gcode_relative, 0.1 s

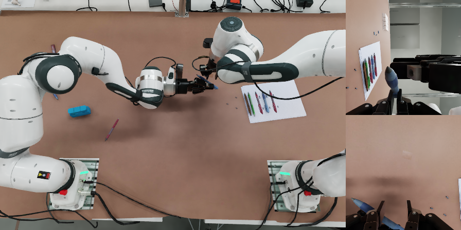R 455 -134 151, 1 0 -100, -1 -100 0, 40. L 406 -129 145, -1 -100 1, 0 1 100, 10. Camera -38 56 1038, 32 0 -95, 0 -100 0

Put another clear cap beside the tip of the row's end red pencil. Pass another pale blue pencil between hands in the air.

T1 G91 G1 X0.3 Y-0.4 Z0.5 A0.0 B0.0 C0.0 S40.5
T2 G91 G1 X0.0 Y0.5 Z-0.1 A0.0 B0.0 C0.0 S0.0
